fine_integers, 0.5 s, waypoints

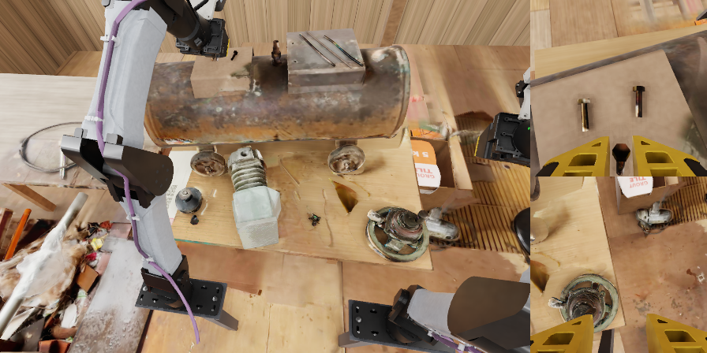R 254 -350 297, 43 -10 -90, -20 -98 1, 29. L 453 189 360, 65 -12 -75, -16 -99 1, 10. Camera -90 -20 694, 54 14 -83, 14 -99 -7
25430,-35010,29692,29926,-3008,6933,2934,45294,18876,35958,28646,-2289,10856,993

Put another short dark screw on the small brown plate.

25430,-35010,29692,29946,-2993,6926,2897,47319,18963,34333,28858,-1804,10869,554
